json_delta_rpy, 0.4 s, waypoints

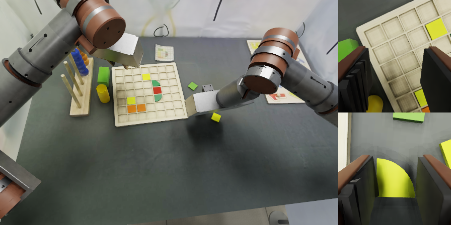R 487 -11 38, 34 6 -94, 16 -99 0, 24. L 604 227 110, 35 -12 -93, -34 -94 0, 32. Camera 205 163 564, 46 -12 -88, -8 -99 9

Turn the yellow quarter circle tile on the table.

{"right": {"position": {"x": 6.7, "y": 0.5, "z": -6.8}, "rotation": {"roll": -0.5, "pitch": -0.8, "yaw": -18.9}, "grip": 0.28}, "left": {"position": {"x": -0.1, "y": 0.1, "z": -0.3}, "rotation": {"roll": -0.1, "pitch": 0.0, "yaw": 0.0}, "grip": 0.43}}
